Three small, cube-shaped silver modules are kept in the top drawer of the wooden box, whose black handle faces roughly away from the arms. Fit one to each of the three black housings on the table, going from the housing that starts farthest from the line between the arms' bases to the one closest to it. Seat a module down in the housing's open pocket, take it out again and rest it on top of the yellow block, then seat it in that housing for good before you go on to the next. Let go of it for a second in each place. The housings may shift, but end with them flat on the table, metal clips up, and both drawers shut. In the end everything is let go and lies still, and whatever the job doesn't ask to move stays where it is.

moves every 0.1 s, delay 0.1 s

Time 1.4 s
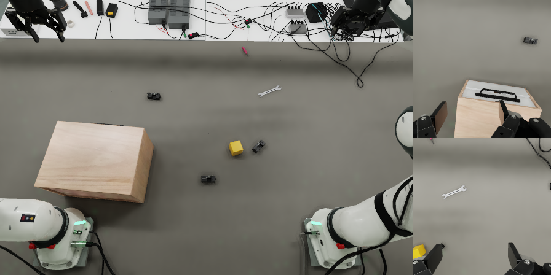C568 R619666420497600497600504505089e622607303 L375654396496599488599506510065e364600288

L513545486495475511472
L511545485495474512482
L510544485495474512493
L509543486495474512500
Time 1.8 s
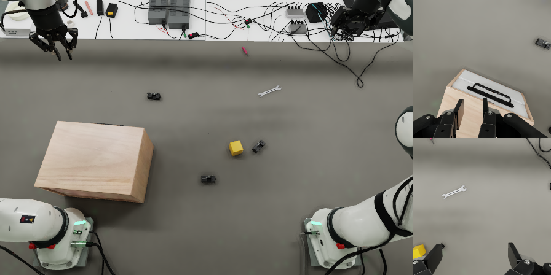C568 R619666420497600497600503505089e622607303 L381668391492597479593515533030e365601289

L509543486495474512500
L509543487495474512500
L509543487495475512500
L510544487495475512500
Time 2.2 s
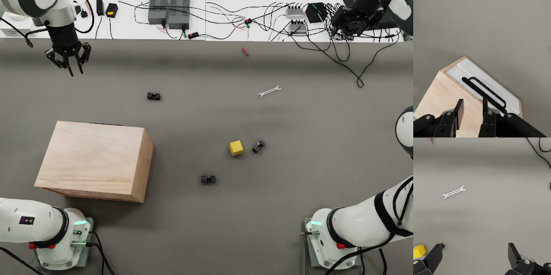C568 R619666420497600497600503505089e622607303 L385682386489594469577528557030e367602293

L511544487495475511500
L512544486495474511500
L514543486495474510500
L516543485495473510500
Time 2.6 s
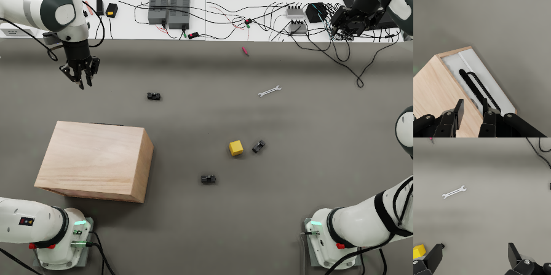C568 R619666420497600497600503505089e622607303 L387694382487591461560539570030e368604297

L517543484495473509500
L518543483495472508500
L517543482495472508500
L514539482495474507500
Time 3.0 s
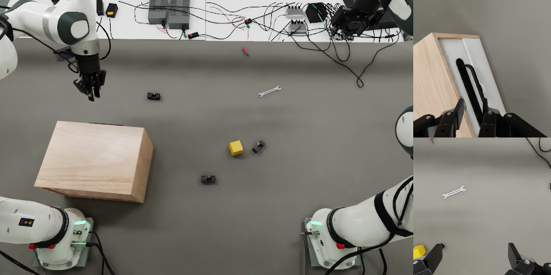C568 R619666420497600497600503505089e622607303 L391707377488588453535548580030e369606302

L511529486496480505500
L508524487497484504500
L507519488498486503500
L506516489499488502500
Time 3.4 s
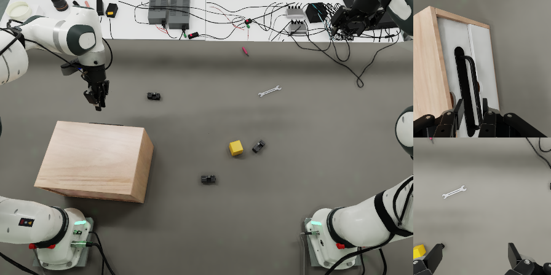C568 R619666420497600497600503505089e622607303 L393718373492585447517553583030e369608305

L506514489499489502500
L506511491499491501500
L505509493499494501500
L505508494500495500500
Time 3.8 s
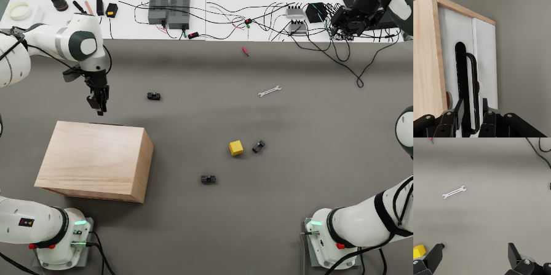C568 R619666420497600497600503505089e622607303 L393722370494584446509555583030e369608306

L505508494500496500500
L505509493500496499500
L505509493500497499500
L504507494500497499500
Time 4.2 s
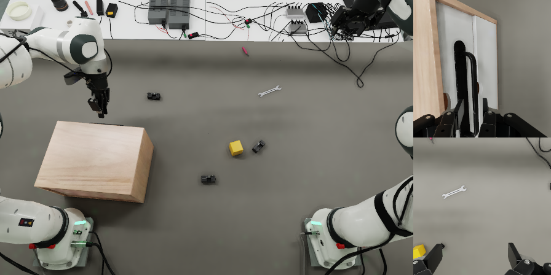C568 R619666420497600497600503505089e622607303 L393724369494584445508555583030e369608306

L504504496501497499500
L504501497501497499500
L505500498501497499500
L504499498500497499500
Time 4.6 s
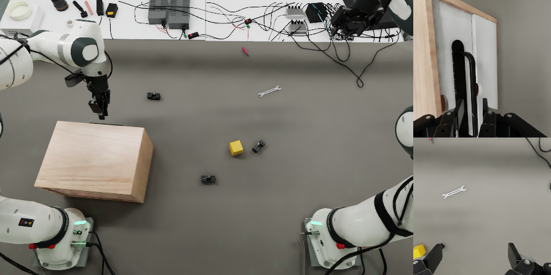C568 R619666420497600497600503505089e622607303 L393726368494584446508555583030e369608306

L504498498500497499500
L503498498
L502498498
L501498498
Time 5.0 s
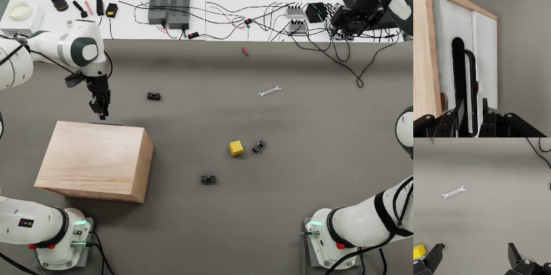C568 R619666420497600497600503505089e622607303 L394726368496584445507555583030e369608306

L501498498
L500498498
hold
hold
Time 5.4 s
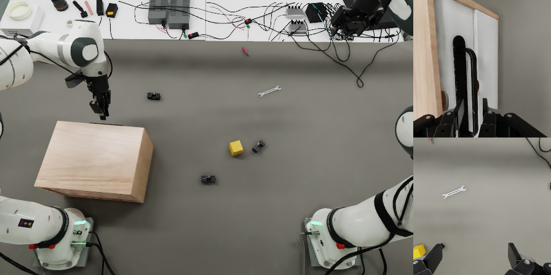C568 R619666420497600497600503505089e622607303 L395726368496584445507555583030e370608305

hold
hold
hold
hold
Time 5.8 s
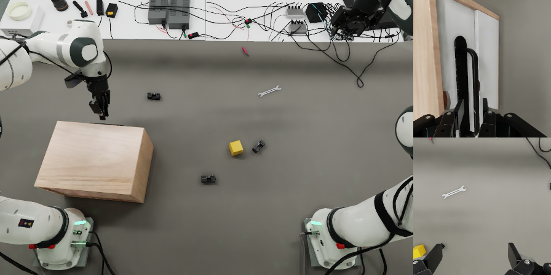C568 R619666420497600497600503505089e622607303 L395725367496584446507555584030e370608305

hold
L500507498
L499512494
L499511494
L499513492
L500512493
L500510494
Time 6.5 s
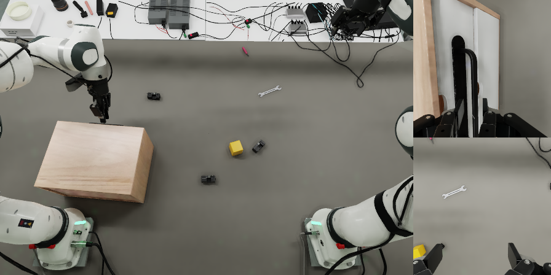C568 R619666420497600497600503505089e622607303 L394729366496584446506555584030e370608305

L500509494
L500509495
L501508495
L501508495
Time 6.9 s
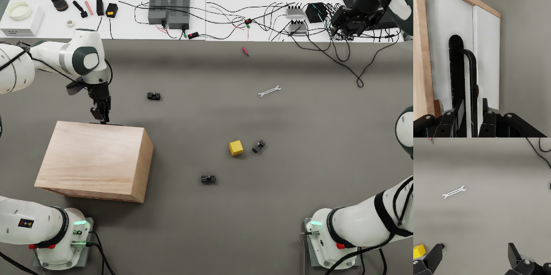C568 R619666420497600497600503505089e622607303 L394732364496584446506555584030e370608305

L501508495
L501506496
L501503498
L501501499
